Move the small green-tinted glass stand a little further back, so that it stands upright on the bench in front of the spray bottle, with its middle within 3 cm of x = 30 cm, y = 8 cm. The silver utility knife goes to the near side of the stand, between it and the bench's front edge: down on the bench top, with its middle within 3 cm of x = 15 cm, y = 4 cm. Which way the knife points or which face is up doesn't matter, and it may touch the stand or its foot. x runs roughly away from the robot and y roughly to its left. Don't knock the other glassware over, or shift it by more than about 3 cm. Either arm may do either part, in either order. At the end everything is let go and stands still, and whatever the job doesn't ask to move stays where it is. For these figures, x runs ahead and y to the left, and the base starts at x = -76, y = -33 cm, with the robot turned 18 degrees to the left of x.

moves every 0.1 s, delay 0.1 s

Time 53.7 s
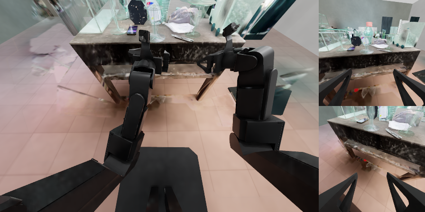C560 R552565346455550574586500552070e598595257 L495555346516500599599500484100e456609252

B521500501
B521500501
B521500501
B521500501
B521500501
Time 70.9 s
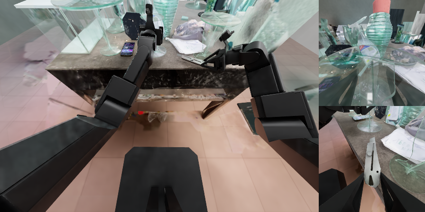C559 R556572359428554544551498586038e613573271 L491552402512503599599502488067e447578294

L496488520503500498490
L500485512503500498490
L503487507502501498490
L505490505503501498490e500492506
L504492506503501498490e499492506
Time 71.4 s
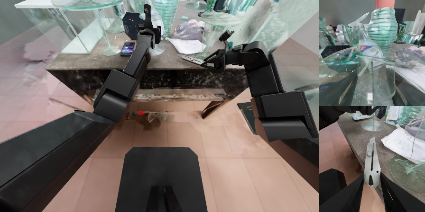C559 R556572359428554544551498586038e613573271 L489554409512503599599501488067e447574297

L503493505
L501496503
L501498502
L501500502
L501501502
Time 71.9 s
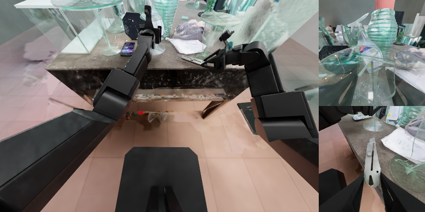C559 R556572359428554544551498586038e613573271 L490554411512500599599501488067e447573298

hold
hold
hold
hold
L501500500499500499527
L501501500499500499527
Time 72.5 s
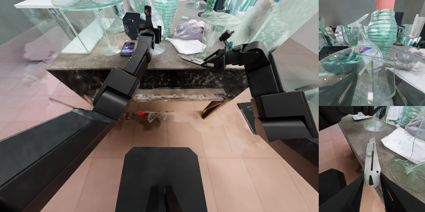C559 R556572359428554544551498586038e613573271 L490554411512500599599501488070e447573298

L501499500500500500520
hold
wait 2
L500498500
L499498488
L498499476
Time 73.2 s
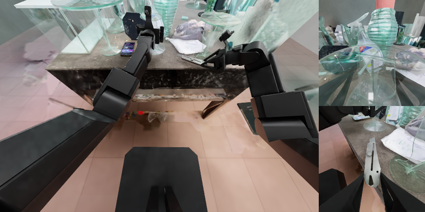C559 R556572359428554544551498586038e613573272 L490554411512502599599500488092e447574297

R492500500500499500490 L498498463
R483500501500498500490 L494508458
R479500501500497500490 L494508462
R468500500500495500490 L495501463
R464500500500494500490 L496499460
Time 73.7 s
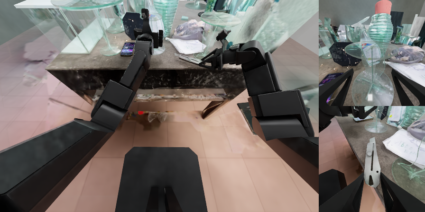C559 R551572360428554542550498587038e611574273 L488553397512501599599499488092e443582290

R463499500501494500490 L495502461
R463500501501495500490 L494505461
R463500501500495500490 L492504460
R463500500500495500490 L491503461
R464500502500495500490 L490504461
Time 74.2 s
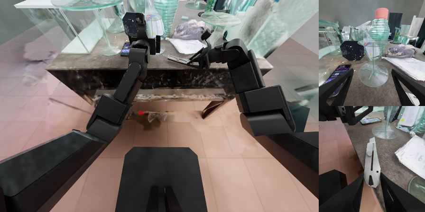C559 R535572360425554537542497591038e603575280 L485553380512501599599499488092e437589280

R465502501499495500490 L488503460
R466503502499495500490 L487503461
R465503502499495500490 L487503461
R466503502499496500490 L486503460
R465502502499496500490 L486503459
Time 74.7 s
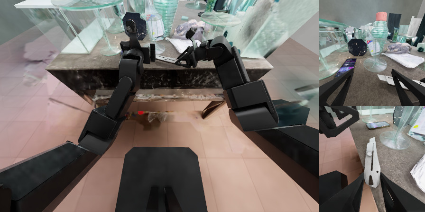C559 R519572361422555531535497594038e593575287 L479553362513501599599500487092e430595268

R466503501499495500490 L487502464e489511469
R470505502499495500490 L489502470e492509473
R476506502499496500490 L488501475
R481506501 L489502480
R485507500 L491502488
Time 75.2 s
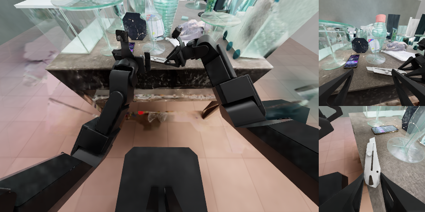C559 R507573362420554526529497596038e586574291 L476553351514500599599499486092e427599259

R487507500 L494503493
R489509499 L495503496
R490509499 L495503496
R491510499 L495503496
R492512498 L495503496
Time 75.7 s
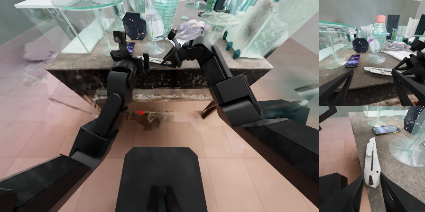C559 R503574363420554526529497596038e583575292 L475553349513500599599500487092e426599258

R494514498 L497503497
R495511497 L498502498
R495510497
R495509496
R495508497
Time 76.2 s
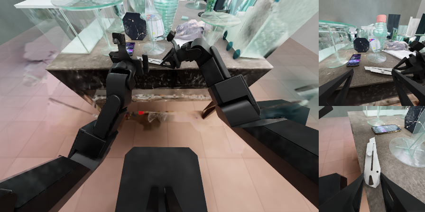C559 R503576363420554526529497596038e582575292 L474554348513500599599500487092e425599256

R495507497
R496507497
R497506497
R499504498
hold
